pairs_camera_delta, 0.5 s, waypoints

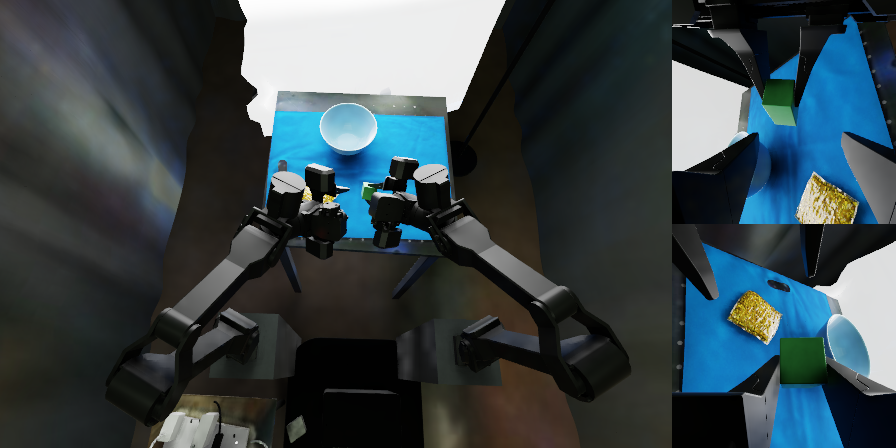R 77 -65 809, -63 -33 71, 19 -94 -27, 24. L 16 -42 784, 70 -28 66, -3 91 41, 59. Camera 878, 1 -36 -93

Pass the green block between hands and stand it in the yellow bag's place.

R: position x=-15 y=+23 z=-22 rotation rx=+9.0 ry=-0.1 rz=-10.7 grip=-24 | L: position x=+0 y=+0 z=+0 grip=+1
